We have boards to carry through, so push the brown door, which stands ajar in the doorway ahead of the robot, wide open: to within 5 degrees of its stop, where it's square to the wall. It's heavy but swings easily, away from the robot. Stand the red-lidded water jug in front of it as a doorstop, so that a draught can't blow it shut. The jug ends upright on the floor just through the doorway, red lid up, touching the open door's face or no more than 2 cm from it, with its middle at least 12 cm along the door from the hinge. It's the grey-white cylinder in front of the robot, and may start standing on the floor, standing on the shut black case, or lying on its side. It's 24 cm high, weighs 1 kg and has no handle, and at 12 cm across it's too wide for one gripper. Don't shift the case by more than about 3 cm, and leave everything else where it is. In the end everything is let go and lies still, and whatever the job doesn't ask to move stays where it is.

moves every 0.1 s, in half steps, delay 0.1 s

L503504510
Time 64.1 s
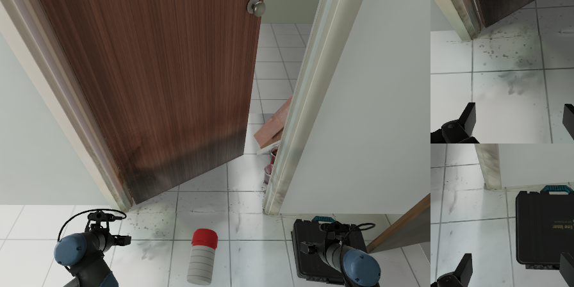C549 R591743335502586551600502494087 L405746343501589546600502495087

L507510519503498501500
L517524548507496500492
L525536569513494502492
L538552601517490501483
L546560617520488502491
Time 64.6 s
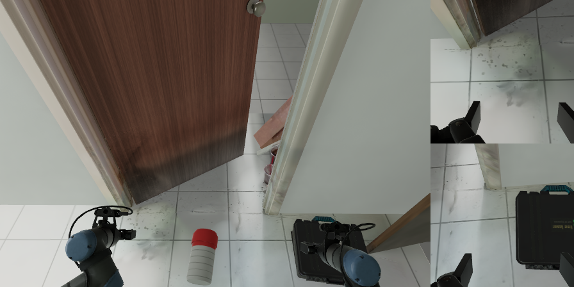C549 R591743335502586551600502494087 L409750352499586551600502497079

L553568634520488502481
L552568637520488502490
L554572638523488503480
L554572638523486503491
L554572638523488503481
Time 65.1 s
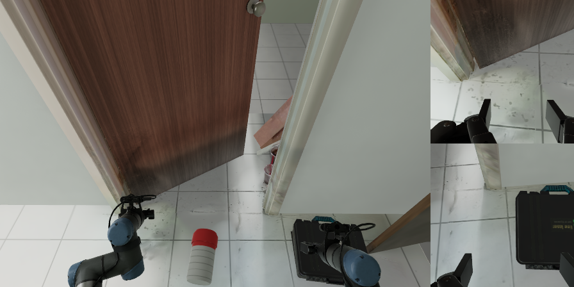C549 R591743335502586551600502494087 L421766385491574566600504509050

L554570638522486501490
L552568639523488503481
L555570640523486503490
L553570641523488503481
L555572640523486503489
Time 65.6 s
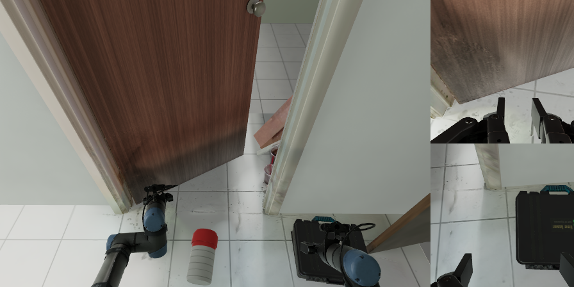C549 R591743335502586551600502494087 L432780413483563576598503519029

L552570639523488503481
L554570638523486503490
L545566639522488501483
L537564639520488502491
L508544621513492502490
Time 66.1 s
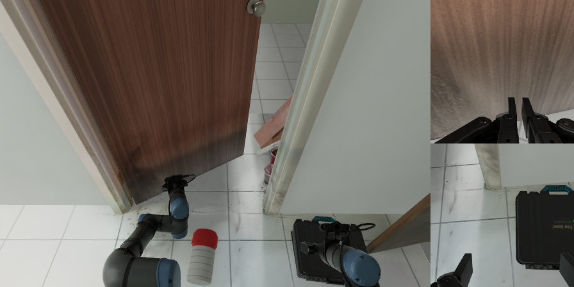C549 R591743335502586551600502494087 L444796448474547584596500530001

L488528603508496502500
L475510567
L480506545
L490502518
L495502508
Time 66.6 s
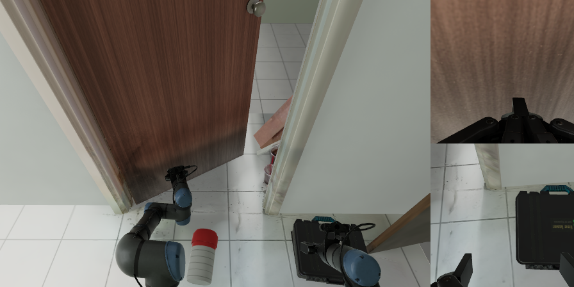C549 R591743335502586551600502494087 L441799463472543586595500531000

L498504501
L500504500
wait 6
L498502504
L497502507497498499500
L496502509
L495500508500496500500
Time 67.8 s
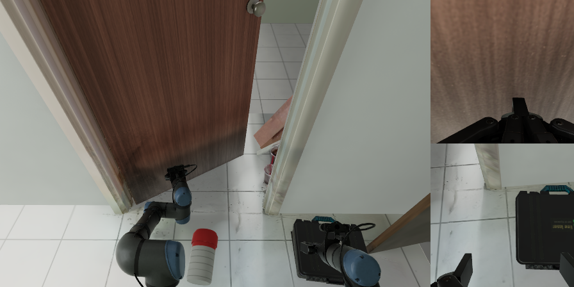C549 R591743335502586551600502494087 L440800464471545585595500532000

L497500507
L496500509502496499500
L497498511502496499500
L494498513500494500500
L493500516501494502500
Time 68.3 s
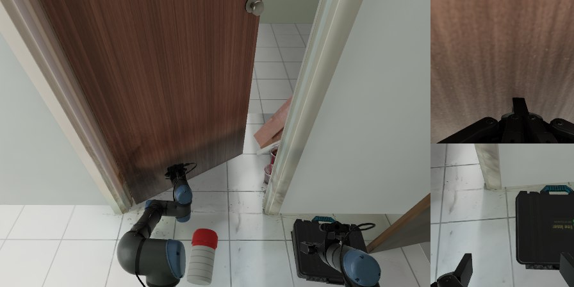C549 R591743335502586551600502494087 L439800466469544584594500535000

L494500518501492502500
L492502521503492501500
L488500523503490501500
L486500527503490501500
L483500529503488501500
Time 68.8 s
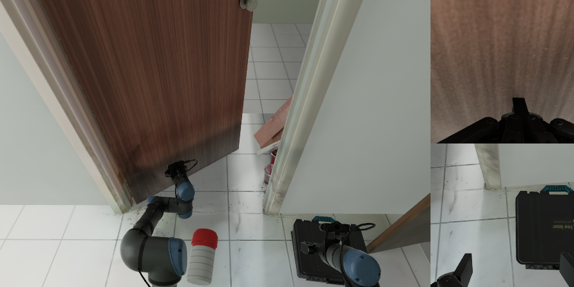C549 R591743335502586551600502494087 L438800470464542583592500540000

L482500532503486501500
L481502535503486501500
L480500536503486501500
L477502535503486501500
L474500534503484501500
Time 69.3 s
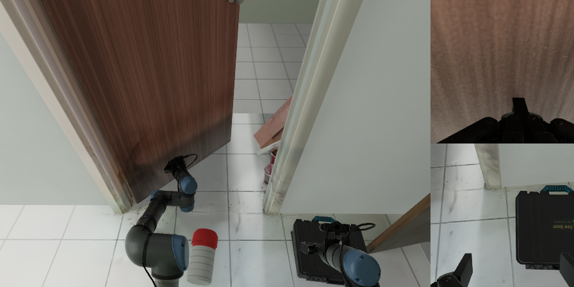C549 R591743335502586551600502494087 L433800479454540579587500550000

L474502534504484502500
L472500535504484502500
L472500535504484502500
L470500535501484502500
L469502533501484502500
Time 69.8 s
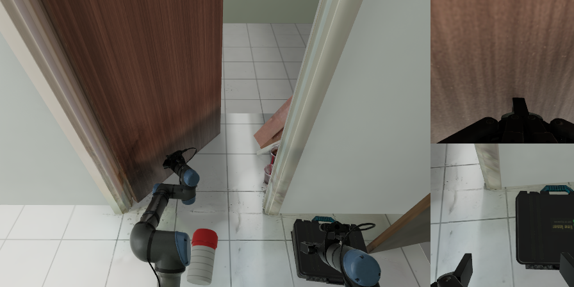C549 R591743335502586551600502494087 L427800486445538575580500559000

L466502532502484503500
L463502532504482502500
L460502531504482502500
L459502532504482502500
L458500530502482503500
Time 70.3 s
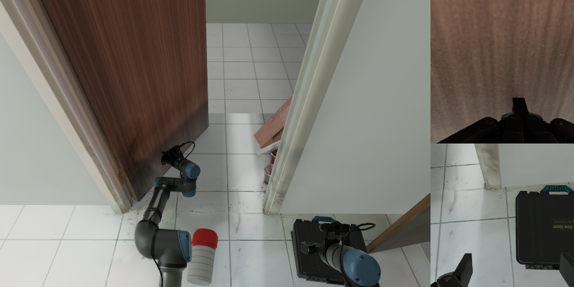C549 R591743335502586551600502494087 L420800493435535567572500569000

L457502529502482503500
L471500518501488502500
L486502508
hold
hold
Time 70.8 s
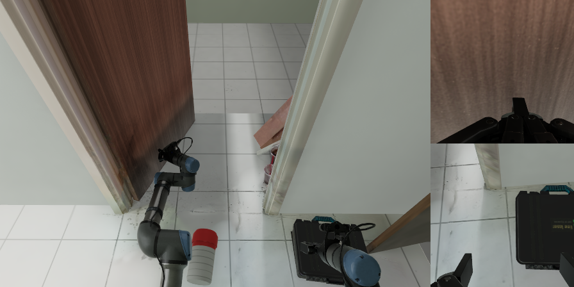C549 R591743335502586551600502494087 L414800498429533562566501576000

hold
hold
hold
hold
hold
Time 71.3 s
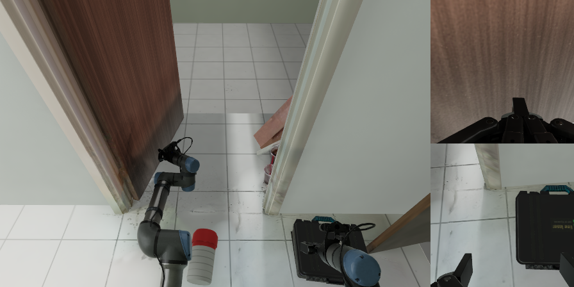C549 R591743335502586551600502494087 L414800498429533562565501576000

hold
hold
hold
hold
hold
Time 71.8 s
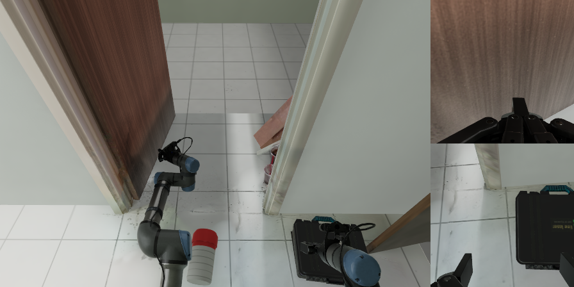C549 R591743335502586551600502494087 L414800498429533562565501576000

hold
hold
hold
hold
hold
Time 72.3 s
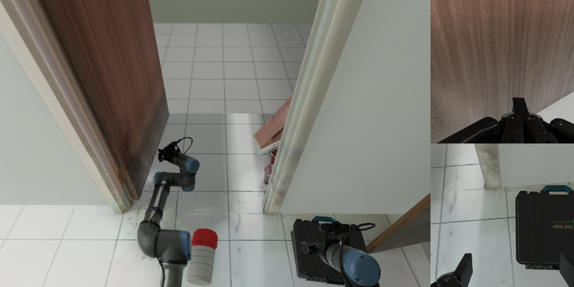C549 R591743335502586551600502494087 L414800498429533562565501576000

hold
hold
hold
hold
hold
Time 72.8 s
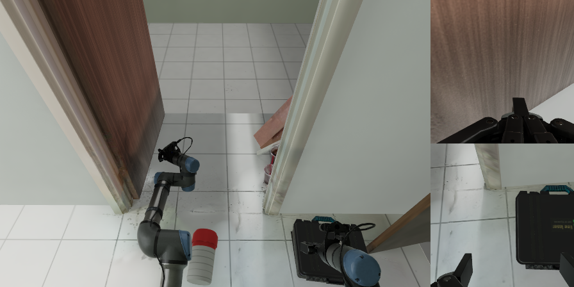C549 R591743335502586551600502494087 L414800498429533562565501576000

hold
hold
hold
hold
hold
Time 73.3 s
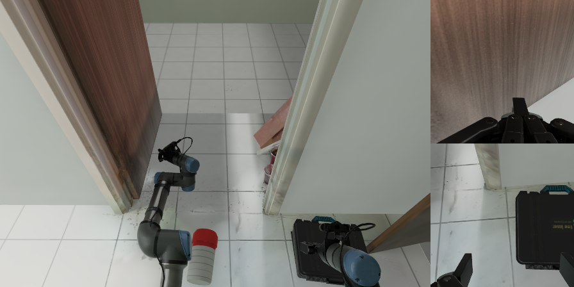C549 R591743335502586551600502494087 L414800498429533562565501576000

hold
hold
hold
hold
hold
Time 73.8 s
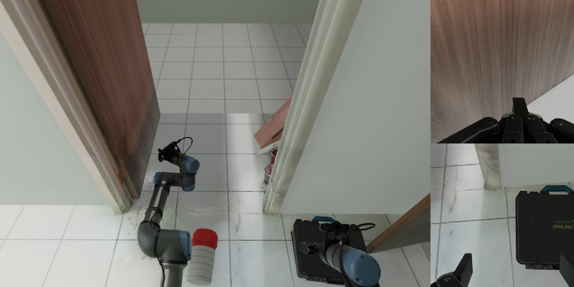C549 R591743335502586551600502494087 L414800498429533562565501576000

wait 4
R494506501499498503500 L503496486500502500514
R488512503499494503500 L507494473
R478524506499490505500 L516480434499504498511
R474528507499486505500 L527466409
R461540509496482509500 L535458373500506496511
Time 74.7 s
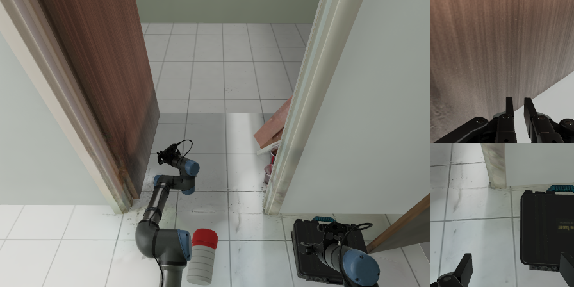C549 R589745335498586551600504498087 L415800491429534562566501575013

R454548509495478510500 L538456362501506497512
R444560513494474513500 L539456352498508497524
R440562513495472515500 L540452354498506497513
R437566515496468516500 L539452352498506497524
R434568514496468516500 L539454352500506496513
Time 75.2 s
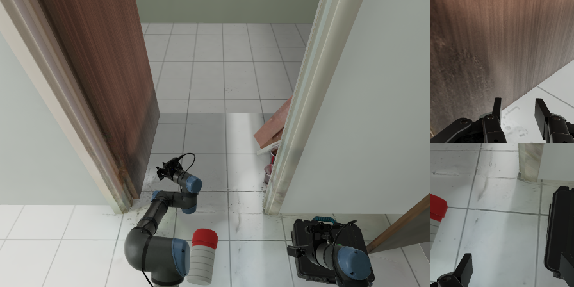C549 R577756338480587546598514516087 L423792460433537564570501572038

R434570514496468516500 L539454352500508496524
R432570515493468516500 L538456351500508496513
R432570515493468516500 L540468350496520493522
R432572515493466516500 L541480349491534489510
R433570513496468516500 L543502362485554483514
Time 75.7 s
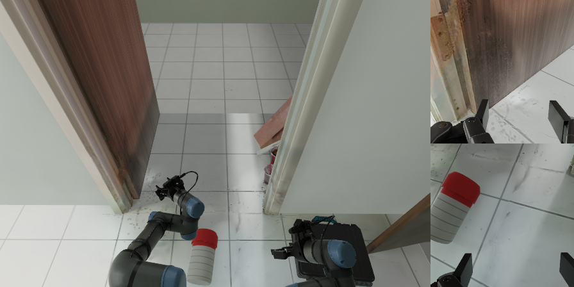C549 R561773342457584533587528541087 L432784423444543571578500562073

R434570514496468516500 L539514376482566478505
R433570513494468518500 L535532397479574477506
R431570514493466516500 L531534409479574477500
R431570514493468516495 L527540425479574477500
R432570515496468516495 L525542429481574476500
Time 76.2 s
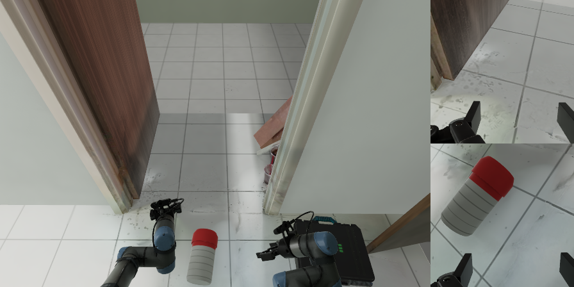C549 R545789345440578516569541560087 L440791399495561579599490514079

R433570513494468518495 L523544434481574476500
R433568513494466518500 L525544433481574476500
R433568513493468516500 L523544434479574477500
R434568514496468516500 L522544433479574477500
R434568514496468516500 L522542435479574477500
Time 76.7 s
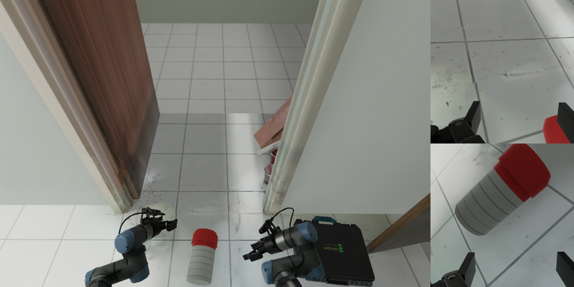C549 R531804348429570496547551572082 L445802384548568555587470461079

R434568514496468516500 L522542435481574476500
R436570513495472515500 L523544434481574476500
R439574511497474514500 L522548433481574476500
R442572509496476512500 L523550434481574476500
R445572510497476511500 L524556436479574477500
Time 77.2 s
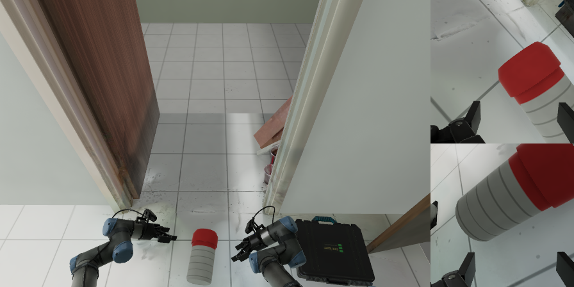C549 R517820351424561478523557579082 L450813369579561506546448428079

R450568507496482509500 L532566436479574477500
R456566505498486508500 L537576438479574477500
R467552504499490505500 L547588455484560482500
R474544504499492503500 L553596472488546484500
R482530501499494503500 L544576487493526492500
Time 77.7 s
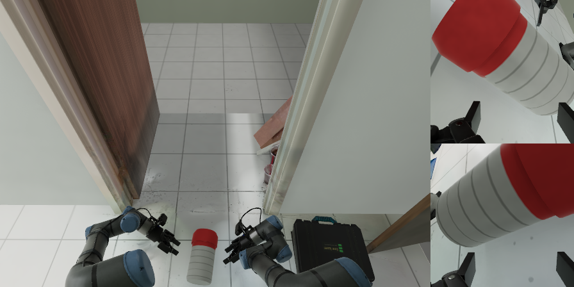C549 R508833352424557469512560579082 L457828358579547460501434425079

R484526500 L531552493496516493500
R491512501 L512520497499506498500
R494506501 L506510499
hold
hold
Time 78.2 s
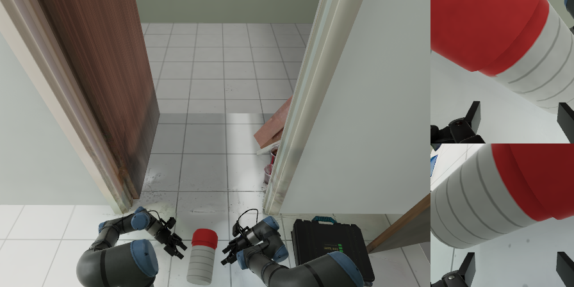C549 R506837352424556467510560579082 L462837357576543451491432427079

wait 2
R489500502 L512498500
R479500504 L522496498
R462500507 L540494497
R453498507 L549494496498502501500
R461498505 L540496497
R475500501 L525498499
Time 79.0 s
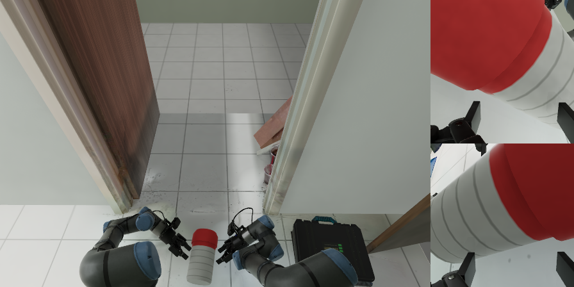C549 R499836353424556467510560579082 L469836356575543450491432427079

R492498502 L510496501
R495494503 L507492503
R500482507 L504482507
R501472509 L503474510
R500458516 L504460514
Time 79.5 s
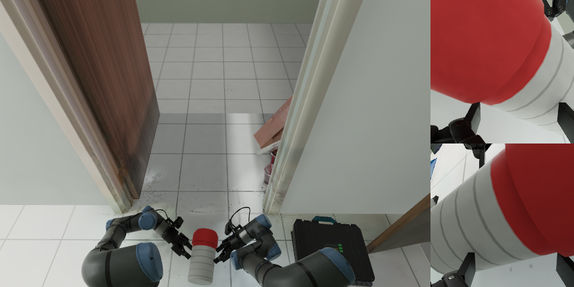C549 R497835354424556467510561579083 L471834357575543450491432428079

R500450519 L506452517
R501438525 L507440524
R502432527 L511434526
R501426532 L510428529
R501426532 L510428532
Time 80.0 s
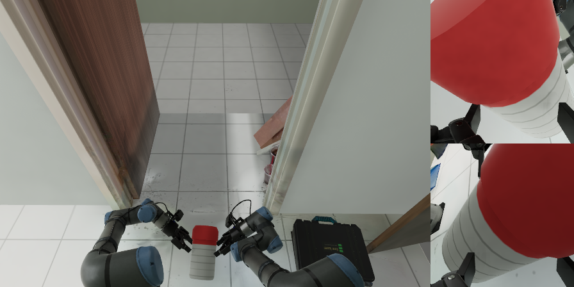C549 R498824358424556467510561579083 L472823361575543450491432428079

R500426535 L509428534
R503426536 L509428539
R499436510 L505438511
R499444482 L501446483
R496462451 L493464450
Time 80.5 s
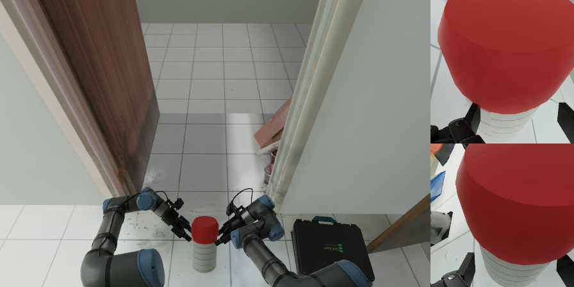C549 R498808363424556467510560579083 L473807366575543450491432428079

R496472444 L490474445
R495484438 L487486440
R497488441 L487490444
R498494443 L488494446
R500496446 L488496449
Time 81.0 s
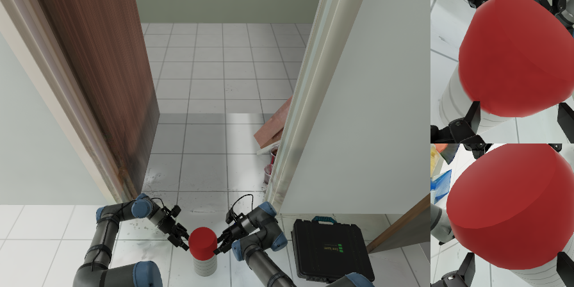C549 R497804350424556467510560579083 L471804353575543450491431428079

R498498454 L490500457
R498500462 L492500463
R498500473 L495502477
R499500482 L498500485
R499498491 L499500494
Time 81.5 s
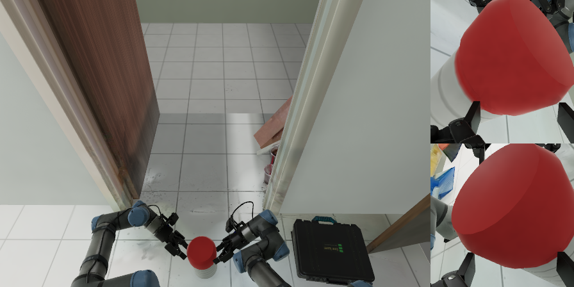C549 R497804343424556467510560579083 L470804346575543450491432428079

hold
hold
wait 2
R509500499 L488498503
R515500498 L479496504
R528502497503502501500 L460488508501494502500
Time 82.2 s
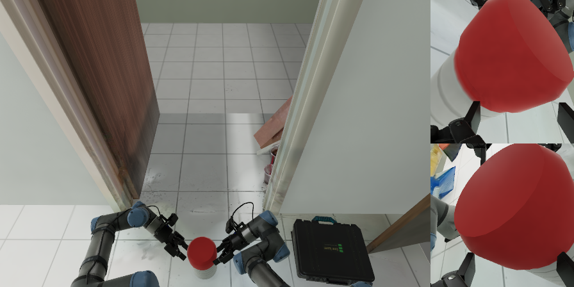C549 R498804342424556467510560579083 L468803345575543450491432427079

R537502496505504501500 L451484508502490503500
R546504495513508502500 L434476514506482506500
R551504495515510502500 L426470517507478508500
R544514487524516502493 L417460525510464513500
R535524484532522502493 L414452529512454516500
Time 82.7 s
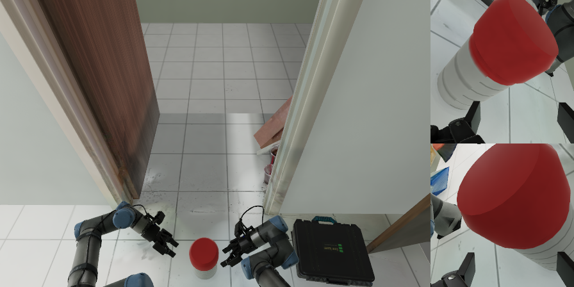C549 R506805341422557475513554583083 L455799348579548461502434425079

R520534479537526503488 L415446530515446517500
R511538479537526503495 L416446532515446517500
R503542477535524504491 L419446533515446517500
R499546479534524503495 L418446534516446518500
R496550481534526503491 L418446531516446518500
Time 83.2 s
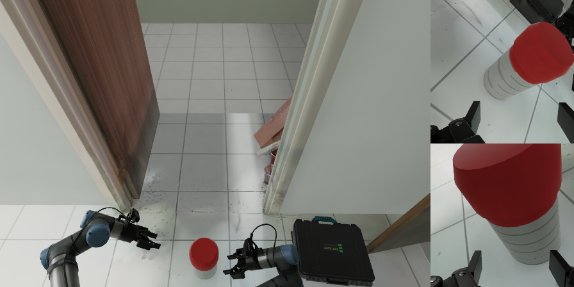C549 R510812337418557507529529591068 L436787355580561500541446427079

R494554483536526502500 L418446531516446518500
R489556490532522502495 L424448530514448515500
R487558498527518502500 L428450527514452515500
R485552507520514502500 L439460523510460513500
R489548505517514501500 L449466519509466511500
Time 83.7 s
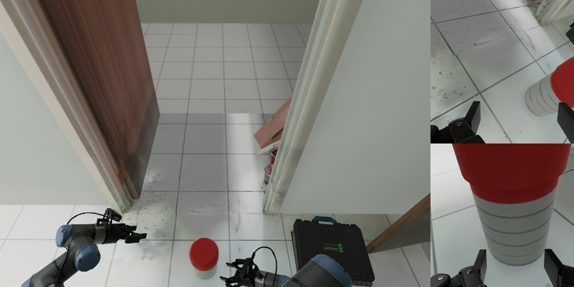C549 R507824335421550535544507590061 L419776362563568536573461444079

R490534503512510500500 L464476515507474508500
R492528502509506499500 L471480510506480506500
R497514502 L485490507504490502500
R498508501 L492496502
hold
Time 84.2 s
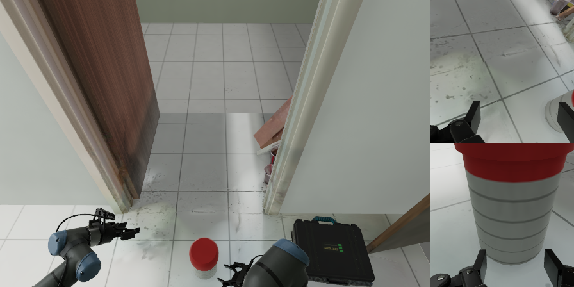C549 R506830335423547543549500587061 L412771364553569549584468456079

hold
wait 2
R494500506
R487500510
R472500519
R461500524498502501500
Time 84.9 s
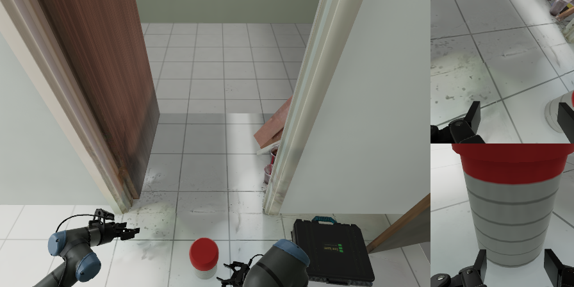C549 R504830336423547543549500587061 L412771364553569549584468456079

R458500528
R462500526
R458500535500506500500
R450500542500510500500
R443498553500512500500
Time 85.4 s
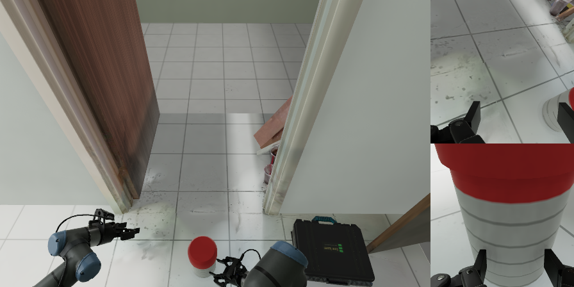C549 R494830344425547546552501585061 L412771364553569549584468456079

R443498556500512500500
R442498559500512500500
R442500559500512500500
R444500562500510500500
R445502564500510500500
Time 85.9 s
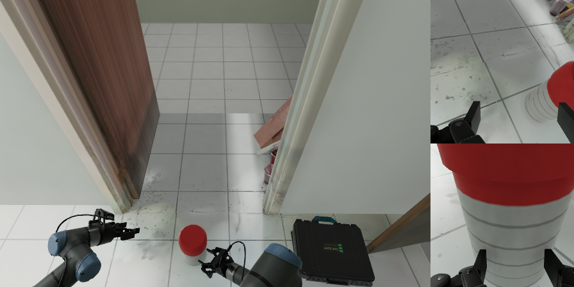C549 R481830357429547552560501580061 L412771364553569549584468456079

R448504564500510500500
R449504562499510498500
R450504563499508498500
R450502563499508498500
R450504568500508500500
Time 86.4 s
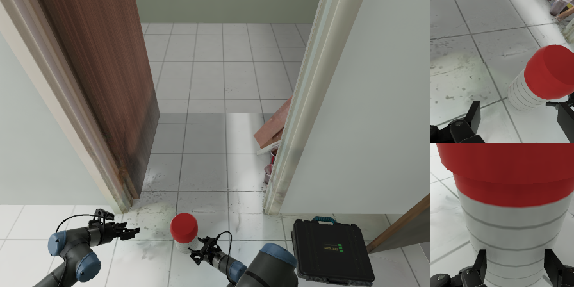C549 R469830371433547557565500576061 L412771364553569549584468456079

R452504567500508500500
R452504567500508500500
R453504566500508500500
R454504567500508500500
R455504569500506500500
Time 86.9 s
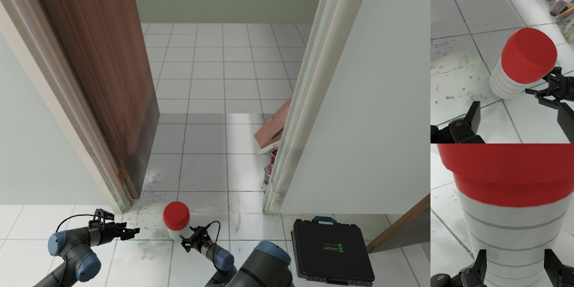C549 R459830385436547561569500572061 L412771364553569549584468456079

R456504571499508498500
R455504569499508498500
R455504569500508500500
R455504569
R456506571500506500500
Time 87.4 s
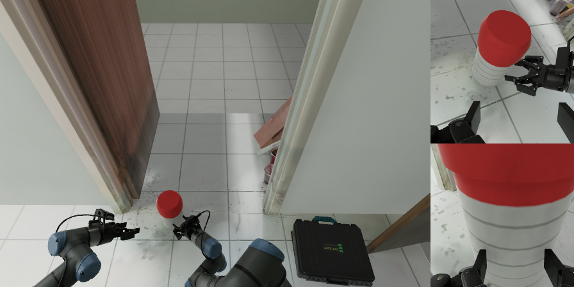C549 R448830400439547564573500569061 L412771364553569549584468456079

R458506570499506498500
R458506570499506498500
R458506570498506501500
R459506572498506501500
R458506570500506500500
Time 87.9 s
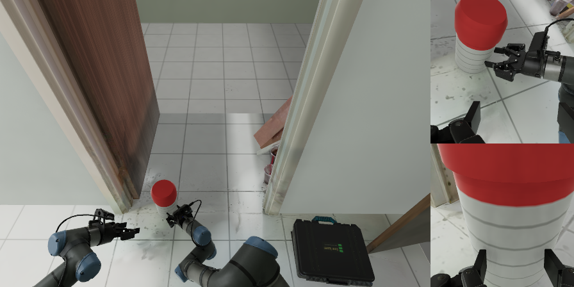C549 R438830416442547567576500565061 L412771364553569549584468456079

R459504572499506498500
R459506572
R460506573500504500500
R462506572500504500500
R461506571
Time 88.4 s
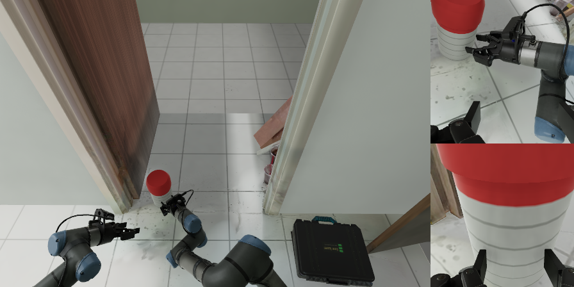C549 R429830432445547569578500563061 L412771364553569549584468456079

R461506571499506498500
R462508572
R462508572500506500500
R462508572
R462508572
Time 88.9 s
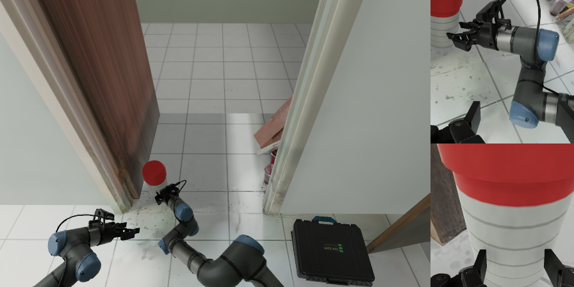C549 R419830450447547571580500560061 L412771364553569549584468456079

R464508568499504498500
R468508564
R475506548
R482508536
R490508522
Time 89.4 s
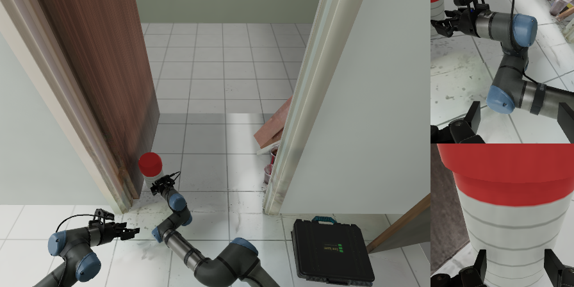C549 R412830463449547572581500558061 L412771364553569549584468456079

R493508519
R496508509
R499508505
R503508501
R503506501
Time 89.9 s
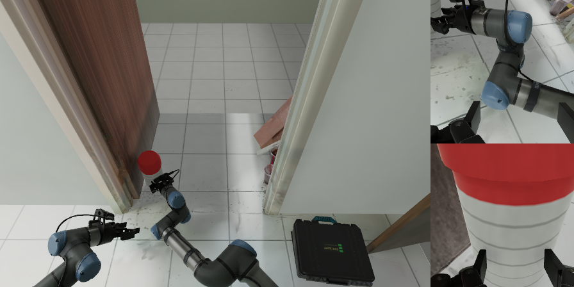C549 R411830465449547572581500558061 L412771364553569549584468456079

R503506501
R503504501
R501504502
R500504500
hold
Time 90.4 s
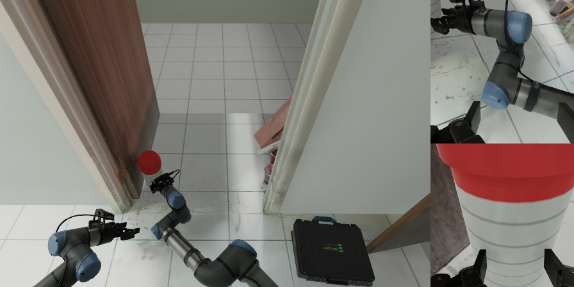C549 R411830465449547572581500558061 L412771364553569549584468456079

hold
hold
hold
R506496491
R511494484
R527488460
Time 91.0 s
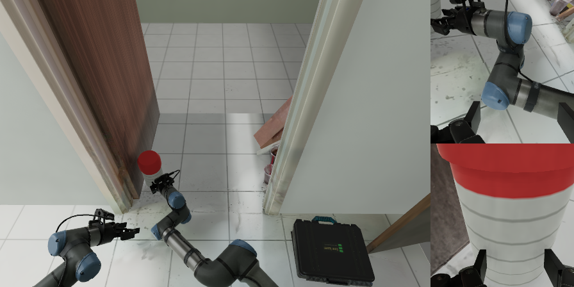C549 R412831464449547572581500558061 L412771364553569549584468456079

R537480445
R550460425500502500513
R554442420501502502513
R550436425501500502523
R543440436501500502511
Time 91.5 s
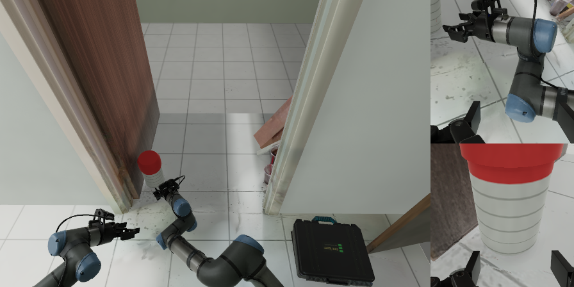C549 R423823449449547572582500557074 L412771364553569549584468456079

R528456457500500500514
R519470470
R507486489
R502492496
R500496500
